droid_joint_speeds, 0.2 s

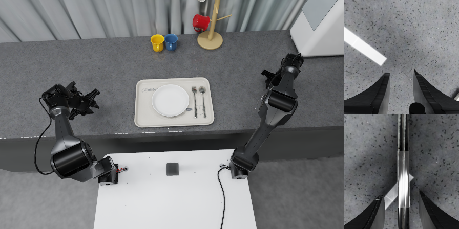R joints -30 111 -94 0 70 20, 353 -521 16, 10 -9 -99, -76 -64 -2, 35. L joints 23 75 -60 -16 68 -12, 254 344 82, 25 -17 -95, 60 -75 29, 29. Camera -188 -5 840, 46 0 -89, -5 -100 -2

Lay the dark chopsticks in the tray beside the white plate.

[0.01, 0.01, 0.02, -0.02, -0.01, -0.01, 0.69, 0.00, 0.00, 0.00, 0.00, 0.00, 0.00, 0.70]
